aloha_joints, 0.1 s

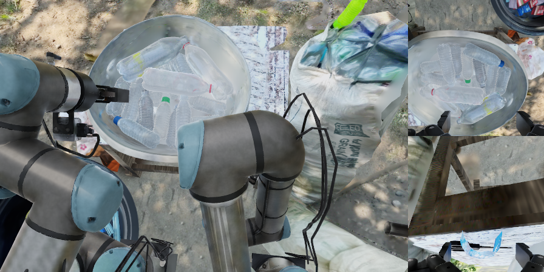R joints 106 -47 157 -250 -116 20, 383 -77 555, 79 -21 -58, 26 96 1, 88. L joints 72 -126 113 -103 -81 -17, 377 266 934, 46 0 -89, 0 100 0, 88. Camera 71 -15 1498, 37 7 -93, 10 -99 -4
[1.249, -2.194, 1.968, -1.801, -1.421, -0.292, 1.00, 1.858, -0.812, 2.734, -4.368, -2.017, 0.350, 1.00]

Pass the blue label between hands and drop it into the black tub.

[1.249, -2.194, 1.969, -1.801, -1.421, -0.292, 1.00, 1.811, -0.739, 2.686, -4.407, -1.982, 0.316, 1.00]
